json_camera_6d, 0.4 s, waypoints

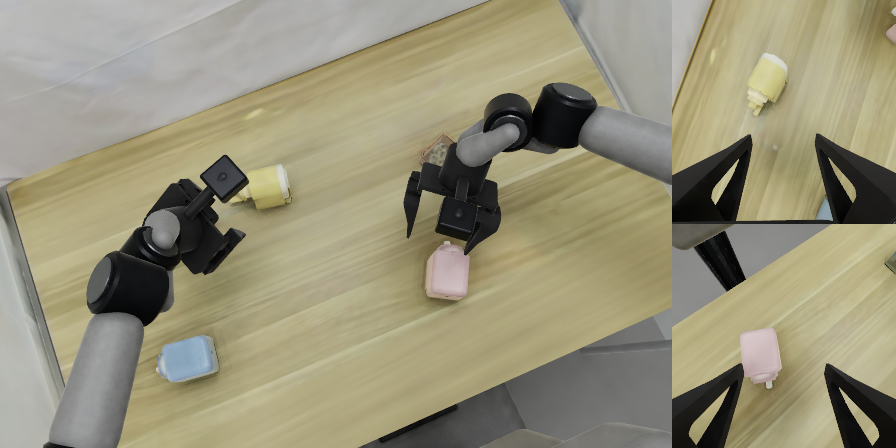R 142 19 839, -20 80 57, -96 -28 6, 79. L -155 -4 835, 37 -12 92, 67 72 -18, 63. Camera 945, 0 -24 -97
{"right": {"position": [0.142, 0.019, 0.839], "rotation": [-0.208, 0.534, -0.819, -0.958, -0.281, 0.060], "gripper": 0.079}, "left": {"position": [-0.155, -0.004, 0.835], "rotation": [0.645, -0.682, -0.345, 0.670, 0.722, -0.175], "gripper": 0.063}}

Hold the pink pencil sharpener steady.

{"right": {"position": [0.165, 0.031, 0.839], "rotation": [-0.111, 0.591, -0.799, -0.989, -0.145, 0.030], "gripper": 0.080}, "left": {"position": [-0.157, -0.002, 0.827], "rotation": [0.619, -0.705, -0.346, 0.699, 0.695, -0.167], "gripper": 0.064}}
